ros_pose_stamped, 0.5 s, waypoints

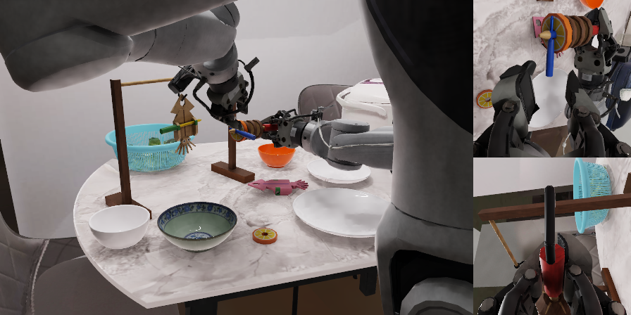R 490 -127 166, 100 5 0, -1 10 -99, 7. L 412 27 225, 34 -58 -74, 4 -78 63, 29. Camera -193 560 407, 71 -63 -32, -66 -75 0
right_pose: {position: {x: 0.4897, y: -0.1272, z: 0.1661}, orientation: {x: -0.486, y: 0.515, z: -0.460, w: 0.536}}
right_gripper: {position: 0.0074}
left_pose: {position: {x: 0.4124, y: 0.0274, z: 0.2247}, orientation: {x: 0.929, y: 0.075, z: 0.158, w: 0.325}}
left_gripper: {position: 0.0294}

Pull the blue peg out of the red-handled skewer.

right_pose: {position: {x: 0.4897, y: -0.1270, z: 0.1662}, orientation: {x: -0.486, y: 0.515, z: -0.460, w: 0.536}}
right_gripper: {position: 0.0000}
left_pose: {position: {x: 0.4154, y: -0.0021, z: 0.1836}, orientation: {x: 0.929, y: 0.066, z: 0.168, w: 0.323}}
left_gripper: {position: 0.0296}
